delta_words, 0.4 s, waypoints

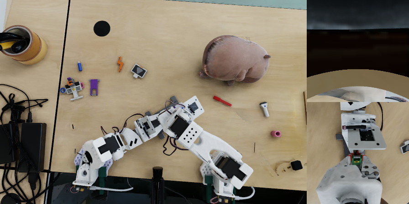R 34 589 25, -8 99 10, -50 -13 86, 22. L 31 629 33, 88 11 46, -46 0 89, 8. Camera 669, 0 99 12, 100 0 0

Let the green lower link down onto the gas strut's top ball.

R left 5 down 9 near 3 tipaway 0 close 3 L right 1 up 3 tipaway 0 close 8
